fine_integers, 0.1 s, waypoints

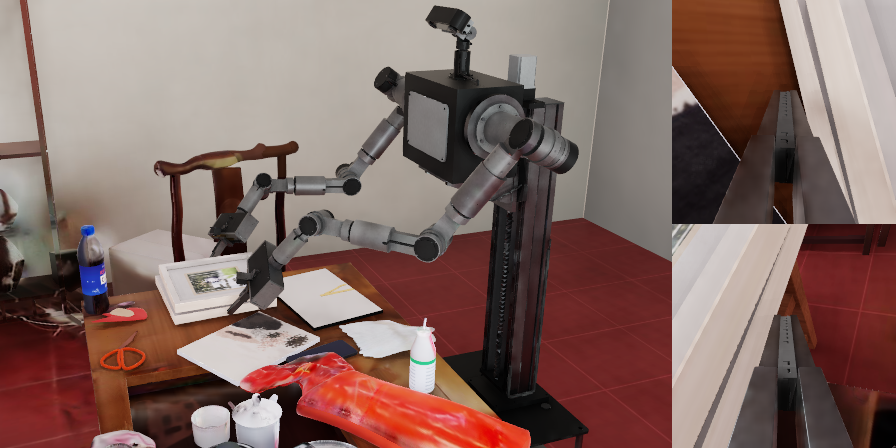R 617 -281 26, 66 42 -62, 32 -91 -27, 0. L 614 22 30, 56 -33 -76, -19 -94 27, 0. Camera 944 1676 864, -32 -88 -34, -94 34 0
61703,-28111,2571,-25091,-2639,-10947,0,61400,2219,3010,26784,-1350,8700,0

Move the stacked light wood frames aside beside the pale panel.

61571,-26265,2506,-25126,-2717,-10904,0,61315,526,3309,26711,-1350,8753,0
